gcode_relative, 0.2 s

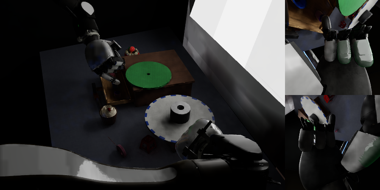R 481 -312 142, 8 -6 -100, -4 -100 5, 70, tips 27 121 71, 30 27 78, 19 75 5, 35 73 -7, 50 72 -24. L 389 205 75, 0 0 -100, 2 -100 0, 55, tips 38 -119 67, 38 -39 71, 19 -76 8, 34 -74 -5, 46 -74 -24. Camera 222 -608 667, 25 73 -64, 95 -32 0

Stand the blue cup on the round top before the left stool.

T1 G91 G1 X0.0 Y0.0 Z0.0 A0.0 B0.0 C0.0 S75.6
T2 G91 G1 X0.3 Y0.4 Z-1.9 A0.0 B0.1 C0.4 S45.9
